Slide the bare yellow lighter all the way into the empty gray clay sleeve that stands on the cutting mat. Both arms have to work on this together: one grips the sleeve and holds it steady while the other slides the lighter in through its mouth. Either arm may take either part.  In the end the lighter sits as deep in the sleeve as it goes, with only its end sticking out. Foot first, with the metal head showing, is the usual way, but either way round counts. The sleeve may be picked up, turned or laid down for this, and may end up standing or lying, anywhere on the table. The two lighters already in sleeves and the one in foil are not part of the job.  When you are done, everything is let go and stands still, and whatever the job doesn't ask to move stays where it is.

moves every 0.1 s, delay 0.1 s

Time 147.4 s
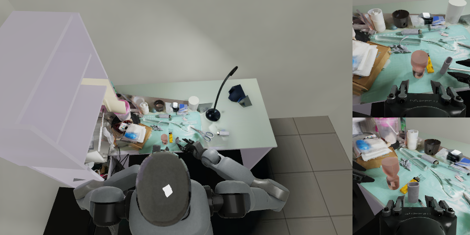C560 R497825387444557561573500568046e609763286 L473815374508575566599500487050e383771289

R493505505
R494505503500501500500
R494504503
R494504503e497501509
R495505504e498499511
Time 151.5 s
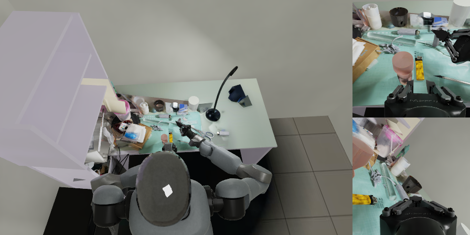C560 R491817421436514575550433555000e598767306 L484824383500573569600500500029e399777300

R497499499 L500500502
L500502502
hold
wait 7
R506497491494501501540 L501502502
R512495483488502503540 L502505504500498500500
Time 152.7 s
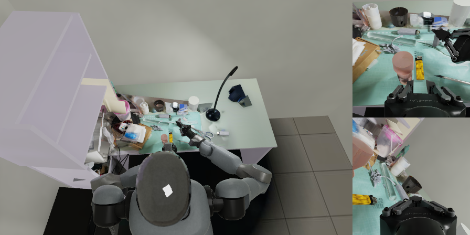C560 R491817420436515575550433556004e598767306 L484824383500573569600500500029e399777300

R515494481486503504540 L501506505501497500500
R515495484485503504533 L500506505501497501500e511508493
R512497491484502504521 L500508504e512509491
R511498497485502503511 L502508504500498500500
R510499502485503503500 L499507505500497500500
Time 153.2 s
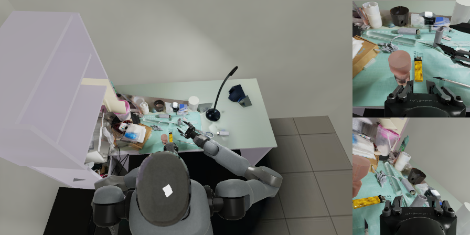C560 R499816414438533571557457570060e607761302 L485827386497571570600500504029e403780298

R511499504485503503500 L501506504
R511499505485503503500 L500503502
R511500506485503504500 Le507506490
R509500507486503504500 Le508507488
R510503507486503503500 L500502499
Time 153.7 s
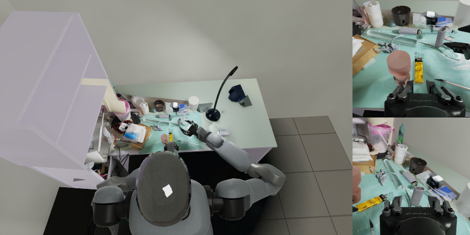C560 R504818416439548563564483575060e608759303 L486828387496572570600500506029e406782296

R506501505492502502500
R501501505495502501500
R498505503493501501500 Le505504494
R498504505493501502500 Le506504492
R500504506493502502500
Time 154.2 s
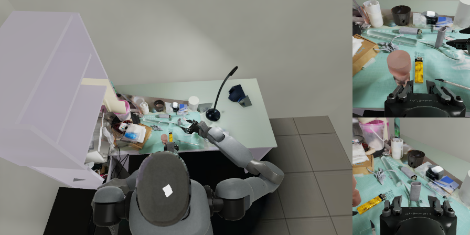C560 R504820418439555557566495575060e607759306 L486828387496572570600500506029e407783293

R500504503495501501500
R500500502
hold
hold
hold
R494504504500499501485 L500504504
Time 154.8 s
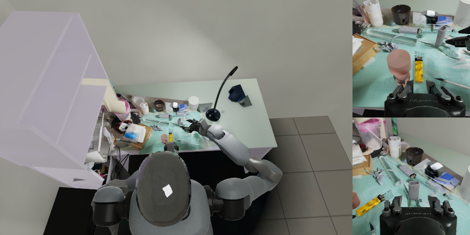C560 R504821419439557555567499574060e605759308 L485828387496572570600500506029e408783293

R489509509500498501485 L500509507
R488512509499497500490 L498509508
R490511508 L498506506
R493508507500498499500 L499503504e505502498
R494506504 L500502503e506503497
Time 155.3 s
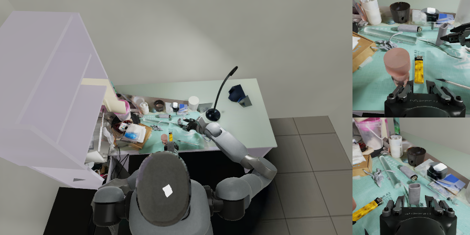C560 R499825423437557552564500577046e600761313 L485832390496571570600500506029e408783293

R496505504 L501503502
R495505503500499500500 L500503502
R494505502 L500502503
R495505504500498500500 L499502503
R495505503 L500502503
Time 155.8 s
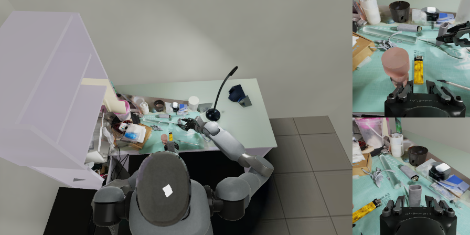C560 R497827424436557551563500578046e598762315 L486833391496572569600500506029e409784292

R499504502 L499501502
R499502500 L500499502
L500499502
hold
hold
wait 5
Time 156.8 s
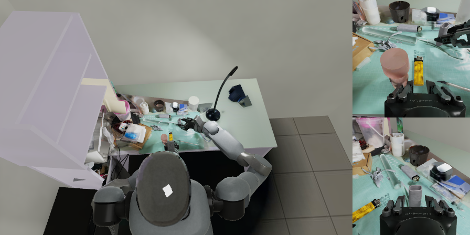C560 R496828425435557551562500579046e596762317 L486834391496572570600500506029e410784293

R500500500500500500460 L500500500500499500471
R500500500500500500460 L500500499500499500471
R500500500500500500465 L500500499500500500478
R500500500500500500472 L499500500500500500478
R500500500500500500472 L499500499500500500478
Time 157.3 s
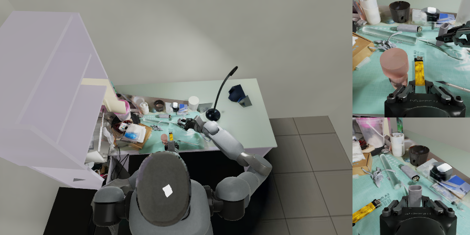C560 R496828425435557551562500579029e597762316 L486834391496572570600500506022e411784293

R500500500500500500472
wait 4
R499491499 L505488497499499498490
R498482499 L510476495497498496490
R499482502507499499490 L514472496495496490490
R500489503513499498490 L511475498494495487490
R500499498513499497490 L506477499493494486490
R498501495512498497490 L508477499492494486490
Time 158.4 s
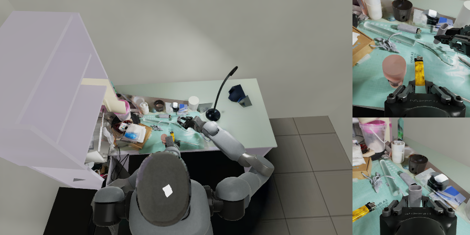C560 R495822426436551558560486579029e599762315 L489823389503579561598484515022e413785293

R499499497512498498490 L507476501492493486490e502497512
R500499498513499498490 L507476503492493485490e497494517
R500500497513499497490 L503476507493493486490
R498500496512498497490 L503478508493493486490
R499499497512498498490 L505480508493494486490e494492516
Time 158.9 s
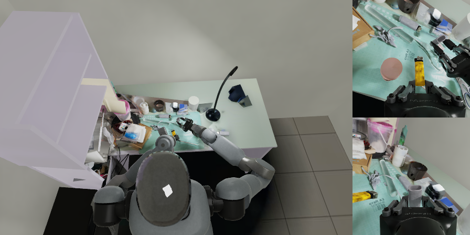C560 R494820425436540566557466575029e599763311 L492813390517585550589465530022e414784297

R500499498512499498490 L504481509492494486490e488489520
R501501498512499497490 L500483512492493487490
R499500498513499497490 L501485511492493487490
R499500498513499497490 L503485511492493486490e489490514
R498501497512498497490 L503484512492493486490e483487517
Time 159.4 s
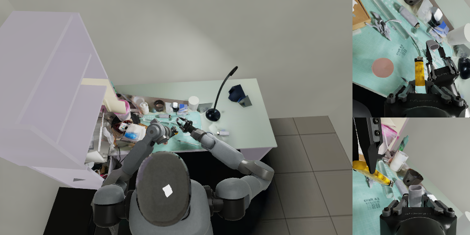C560 R493817425436524573552443564029e599764310 L496803394537584539570447548022e413781304

R499500498512499498490 L499487513492493487490
R499500498512499498490 L502489511491493486490
R499503497507499498490 L502491511492494487490e488492507
R501504499 L502492510493495488490e481488509
L497498507496496494490
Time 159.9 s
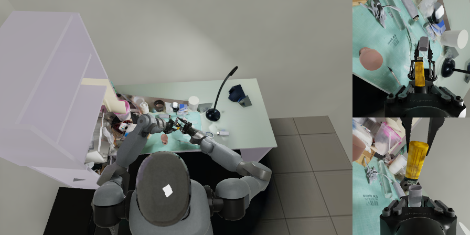C560 R492817424435515574548432555029e597766309 L496797399553579532550441563022e407777309

L499502506
L500503506e487489509
L501503507e483485512
L498505507
L501505506
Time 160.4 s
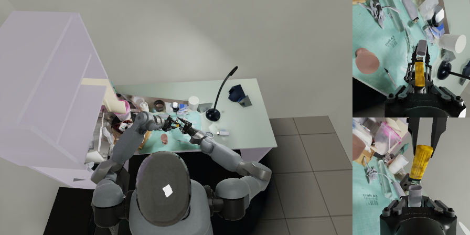C560 R493817424435515575548432555029e597766309 L496797402554578532548440564022e402772312

L501503505
L502502502e492492507
L503501500e492492505
L498502500
hold
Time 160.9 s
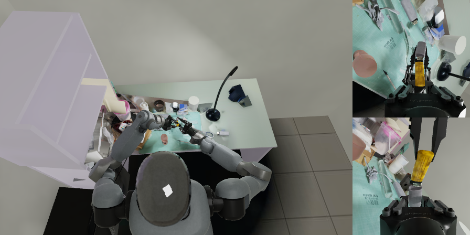C560 R493817424435515575548432555029e597766309 L496798404554578532548440564022e400770313

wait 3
L500503501502501499490
L499505503505502498490
L498507503503501499490
L499504503
L501501504e495494504
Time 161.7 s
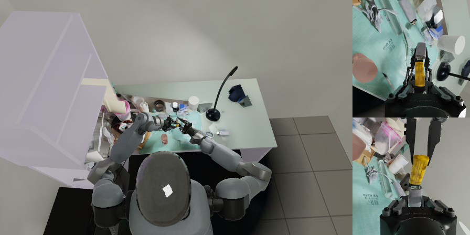C560 R493817424435515575548432555029e597766309 L495801405556576534548437561022e398770312

L502499503e494494505
L500500502
L502501501
L500500502499502498490
L498500503497504496490
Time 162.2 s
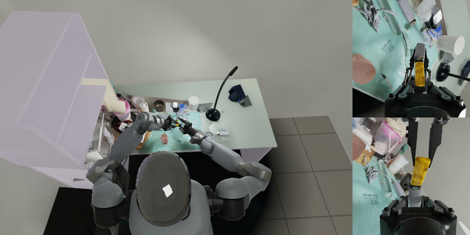C560 R493817424435515575548432555029e597766309 L496801406556576534548437561022e397769313

L495500504498506494490
L494501504499507493490
L493502504499506494490
L495502503499503497490
L498501502e504503498
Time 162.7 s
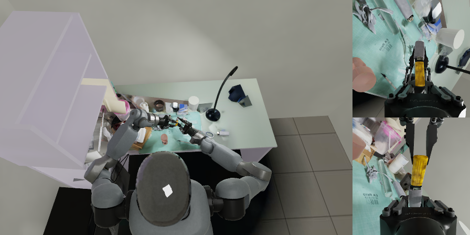C560 R493817424435515575548432555029e597766309 L494801407567570524548434558022e395768313

Le504504498
hold
hold
hold
L499504502502503497490
L497507504503506494490
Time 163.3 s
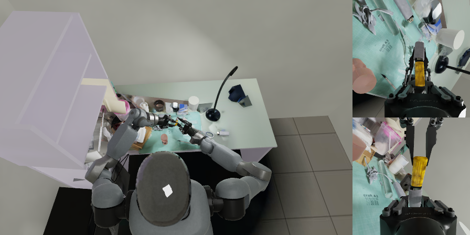C560 R493817424435515575548432555029e597766309 L494801407568569524549433555022e396769313

L496510508501504494490
L497512512500502497490e509504502
L500512514e513504505
L501511513
L501509512
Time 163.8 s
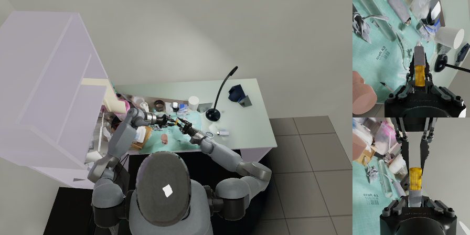C560 R493817424435515575548432555029e597766309 L493807412573565521547429552022e399770314

L501508509
L501506507
L501505506
L502505506
L502505506
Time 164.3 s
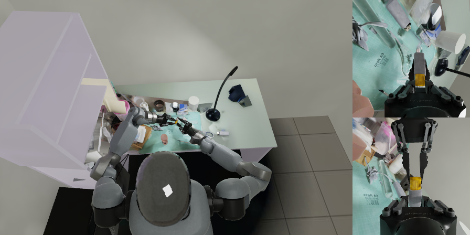C560 R492817424435515575548432555029e597766309 L494810416573565522547429553022e402770316

L501505506
L501504505
L501502502
Le496497501
Le496497501
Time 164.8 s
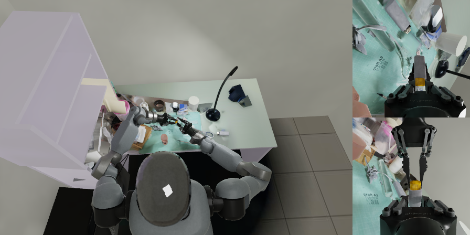C560 R493818424435515575548432555029e597766309 L494812417573565521547429552022e403769317

hold
hold
hold
L499500501500500500521
L500500501500500500521
L500500501500500500517
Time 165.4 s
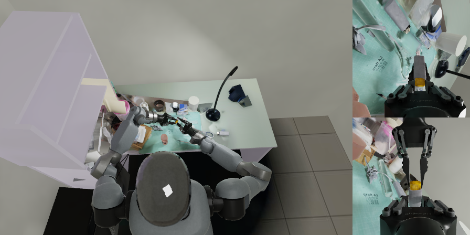C560 R493818424435515575548432555029e597766309 L495811418573564522547429552030e402769317

L499503499500500500505
R502501501 L499502499
R502501501
R502501501
R502501501
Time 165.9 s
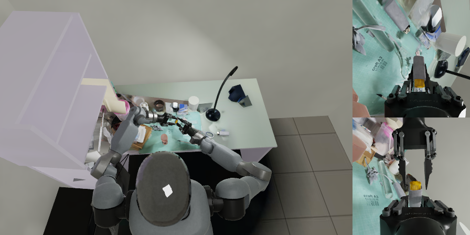C560 R492817424435515574548432555029e598766309 L494812418573564522547429552041e401768317

hold
L491493497
L483485495
R501502495492501501490 L476479493503501503500
R501504490484501503490 L476478490505503505500
R499500486483500504490 L475479488508505507500
R499502485483500503490 L475480488510507509500
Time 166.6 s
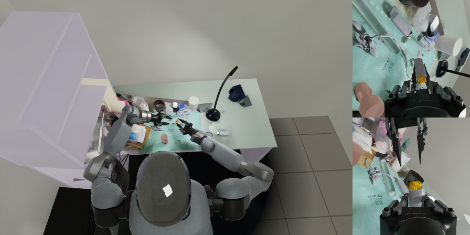C560 R494819422436526572551445566029e600764308 L482803414570568523553429546041e392765314

R499502485484500503490 L474481487511508510500
R499501486484500503490 L475480488511507509500
R499499492491499502490 L485487492506504505500
R499498493491499502490 L490490493504504504500e482484497
R500503488485500503490 L488490492505504506500e478480497
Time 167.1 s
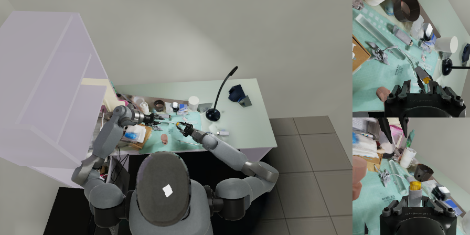C560 R494821416435540564554464577029e603761307 L471797410563573527565431532041e383761309

R500500488483501503490 L491492496504503504500
R500500489483500503490 L502497497
R499500490484500503490 L503500498
R501502493484501502490 L502500499e492490501
R500504494490500502490 L502500499e491488502
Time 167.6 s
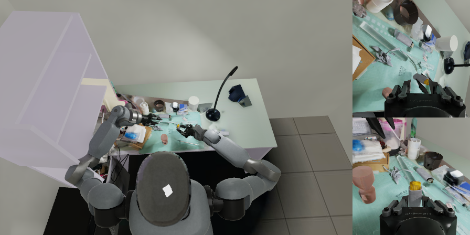C560 R495823410433556548556496583029e605759308 L469794408562574528569433526041e378756309

R499504497497500501490
R499507495
R498508495
R498509496 Le493491501
R498510497 Le492489501
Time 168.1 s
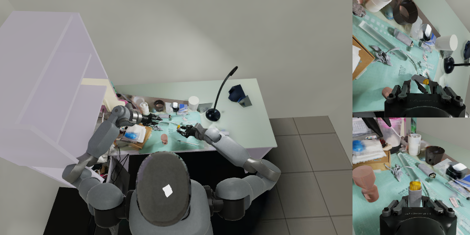C560 R495825409432556547556499583029e604760309 L469794408562574528569433527041e375753310

R498509497
R498506497
R498503497
R498502498
R498502498
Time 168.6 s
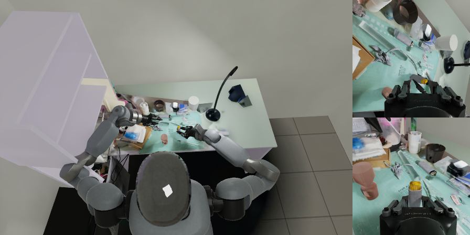C560 R495828409432557547556499583029e604760309 L469795408561574528569433527041e374750310

R498502498
R498501498
R498501497
R499501498
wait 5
R499501499499500500530
R500500499499500500530
R500500499499500500526
R500499500500500500510
hold
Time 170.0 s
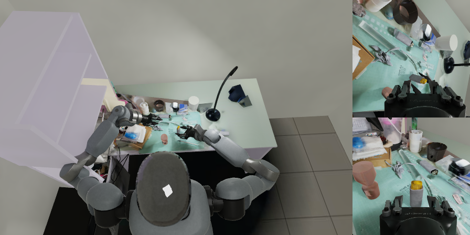C560 R494828408432557546556500583057e604760309 L469795408561574528569433527041e374750310

hold
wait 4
R510491496
R518483490
R527474484
R530469479
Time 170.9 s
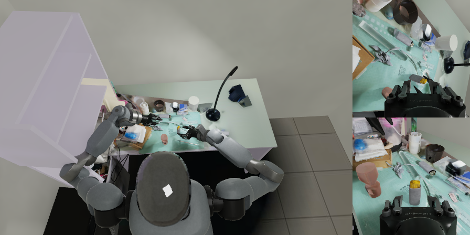C560 R501822405432557547556500583058e609756305 L469795408561574528569433527041e374750310

R525473482
R519479486
R509489491
R503497497
hold
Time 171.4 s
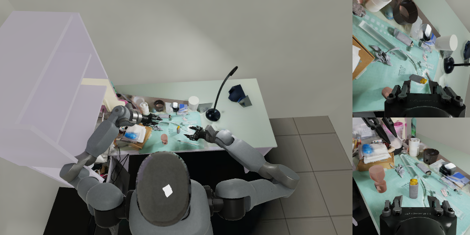C560 R509813399432557547556499583058e618748299 L469795408561574528569433527041e374750310

hold
hold
hold
hold
hold
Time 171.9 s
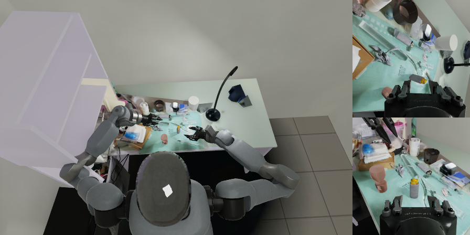C560 R509813399432557547556499583058e618748298 L469795408561574528569433527041e374750310

hold
hold
hold
hold
hold
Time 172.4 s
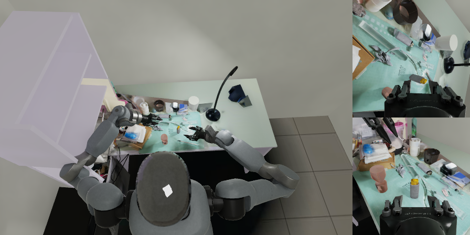C560 R509813399432557547556499583058e618748298 L469795408561574528569433527041e374750310

hold
hold
hold
hold
hold
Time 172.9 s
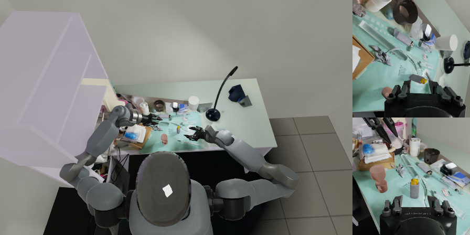C560 R509813399432557546556499583058e618748298 L469795408561574528569433527041e374750310

done
